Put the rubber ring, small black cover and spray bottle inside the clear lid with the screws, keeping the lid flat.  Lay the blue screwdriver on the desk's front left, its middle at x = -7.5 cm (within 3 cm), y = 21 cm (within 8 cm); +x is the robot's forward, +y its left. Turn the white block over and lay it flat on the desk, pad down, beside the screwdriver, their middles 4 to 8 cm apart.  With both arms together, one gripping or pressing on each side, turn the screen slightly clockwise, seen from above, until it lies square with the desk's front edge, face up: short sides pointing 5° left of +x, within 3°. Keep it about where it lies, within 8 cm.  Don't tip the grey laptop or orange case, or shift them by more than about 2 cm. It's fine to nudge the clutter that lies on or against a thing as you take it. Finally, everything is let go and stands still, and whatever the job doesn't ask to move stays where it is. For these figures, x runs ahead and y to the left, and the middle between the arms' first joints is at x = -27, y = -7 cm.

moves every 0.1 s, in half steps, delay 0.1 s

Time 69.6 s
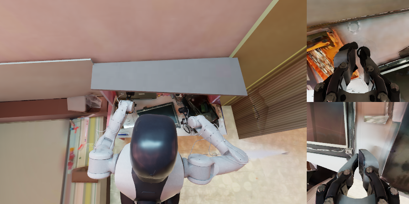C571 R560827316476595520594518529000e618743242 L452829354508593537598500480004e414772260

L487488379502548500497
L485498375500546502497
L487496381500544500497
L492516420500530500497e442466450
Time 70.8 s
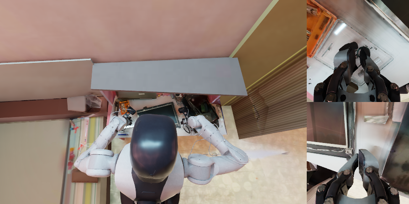C571 R560827316476595520594518529000e618743242 L448835320523593530579500439004e392765237

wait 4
L500498500500500500514
L500498500500500500514
L500500500500500500510
hold
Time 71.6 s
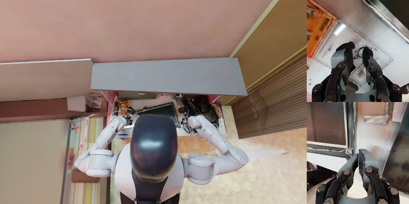C571 R560827316476595520594518529000e618743242 L448835321523593530579500438015e392765237

hold
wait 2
L502474500
L502450502
L533452538494522506484
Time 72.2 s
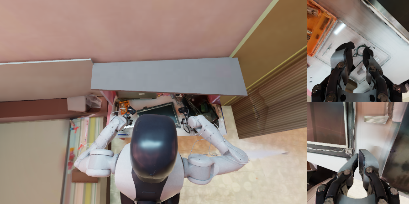C571 R560827316476595520594518529000e618743242 L449832320523593529579500438016e393765239

L561468570487540513484
L585482596487550515494
L590494602485554517500
L583500592487546517500e584464660
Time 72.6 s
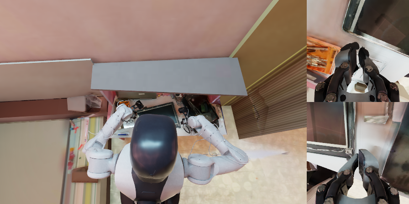C571 R560827316476595520594518529000e618743242 L461828333520597512557499418000e402766261

L570498583489540515500e579446638
L543500563491530513500
L531498544495520508500
L513502519496508504500
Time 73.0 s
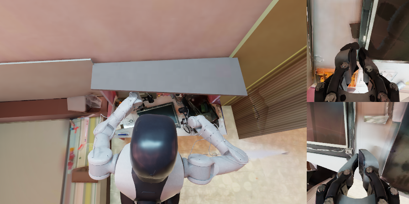C571 R560827316476595520594518529000e618743242 L474828347513599500533496406000e417759285

L504500506e501484518
Le491488511
L494500502
hold
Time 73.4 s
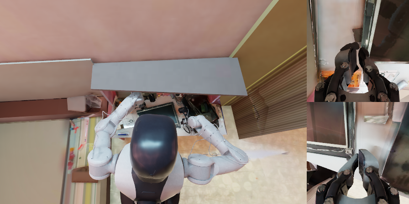C571 R560827316476595520594518529000e618743242 L476828348512599499531495405000e420757288

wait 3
R496516500 L516518503
R494530498 L533536508500502500500
R492538495 L530538504
R492538495 L518534503e521488514
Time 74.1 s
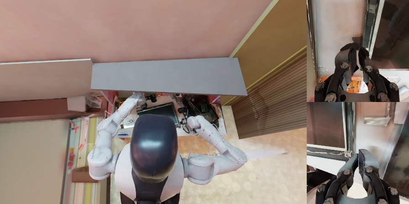C571 R559830316476595521594518528000e617745243 L479833349512599499531495405000e423757289

R492532495 L506526498e503490512
R492524495 L496516494
R490516495 L497508492
R488508495 L499504492
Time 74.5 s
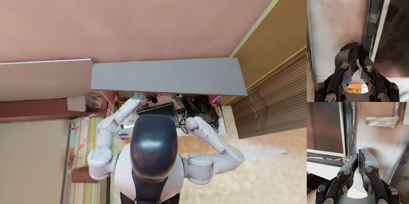C571 R558836315476595520594518528000e616747243 L481837349512599499531496405000e425755291

R493504490 L501504488500500502514
R499502486 L501504486500500502509
R503502482 L503504484498502500512e488492505
R505502482 L503504484498502500507e486490507
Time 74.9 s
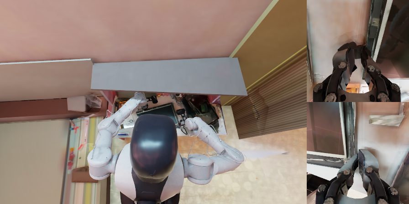C571 R557836314476595521594518528000e616748243 L481836348512599500531496405009e424756290

R505502482 L501504486500502502512
R507502483 L501504486498502500510
R507502483 L501504484498502500514
R507502481 L501504484498500500510
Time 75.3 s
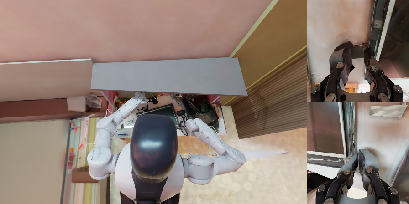C571 R558836312476595521594518529000e617746241 L482836346512599500530496405022e422755291

R507502481 L501506486498500502513
R507502483 L499506488498500502509e490490507
R505502488 L499506490500500500506e491490509
R503502492 L498506494
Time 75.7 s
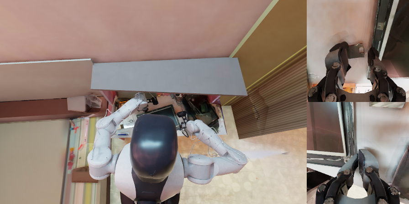C571 R559836309476595521594518529000e618744240 L482836345512599500531496405035e421754291

R502502496 L498506494
R502502496 L498506494
R502502496 L498506494
R502502496 L498506494
R502502496 L498506494
L498506494
L498506494
L498506494
L498506494
L498506494
L498506494
L498498498500494502500
L498492504502488504500
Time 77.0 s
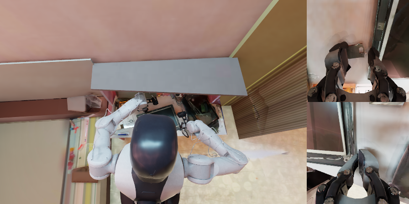C571 R559836309476595521594518529000e618744239 L482836345512599500532496405036e420754292

L499494510506482504500
L501496516508478503500
L502502506504488502511
L504504500502498500511e497490508
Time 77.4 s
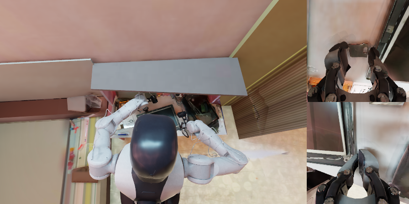C571 R559836309476595521594518529000e618744239 L481835347509599505544501410039e420754291

L502506500500500500506e495488510
L496506502
L500504502
hold
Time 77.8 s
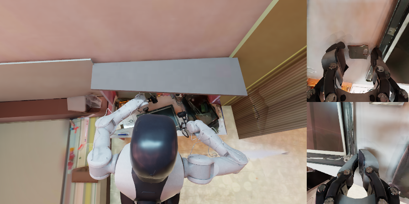C571 R559836309476595520594518529000e618744239 L481837347508599505545501411046e420753292

L502502498500500500460
L502502498500500500460
L500500498500500500466
L500500498500500500466
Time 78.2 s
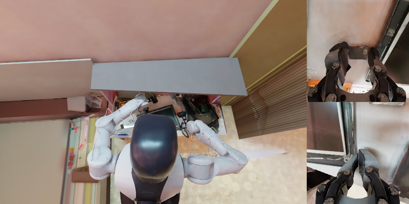C571 R559836309476595520594518529000e618744239 L482837347509599505545501411036e420753292

L500500498500500500466
L500486500
L500472500
L502466504
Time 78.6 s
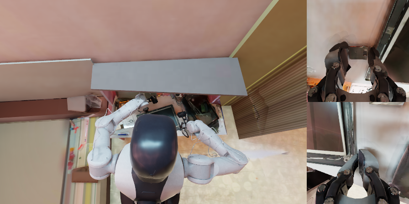C571 R559836309476595520594518529000e618744239 L481835346508600505545501411036e420752292

L502468506
L502480504e489484511
L502490504e493486509
L498496504
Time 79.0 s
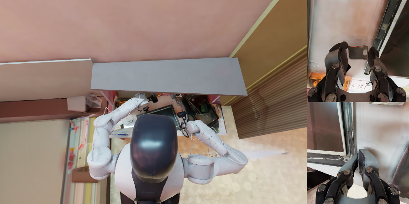C571 R559836309476595520594518529000e618744239 L482831347509599505545501411036e418751293

hold
hold
L502496502
hold
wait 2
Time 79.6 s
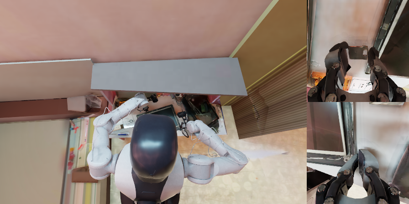C571 R559836309476595520594518529000e618744239 L482831347509599505545501411036e417750294

hold
L487490489500504500490
L472480478500508498490
L443484460500512498490
L420492450500514500490
L403502443500516500490e397472462
